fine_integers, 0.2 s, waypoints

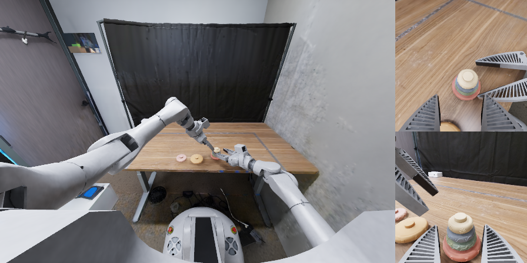R 388 -127 68, 79 53 -30, 56 -83 -1, 78. L 393 -44 116, 33 -46 -82, -82 -58 0, 75. Base. Camera -235 26 588, 87 1 -49, 0 -100 -1
38816,-12696,6819,-21869,-6524,-15945,7779,39304,-4435,11601,24555,-12672,7653,7459,0,0,0

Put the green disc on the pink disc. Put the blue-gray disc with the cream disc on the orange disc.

37675,-13401,5801,-20633,-7238,-16238,8134,40041,-7378,11247,24523,-12663,7659,7596,-22,0,-1
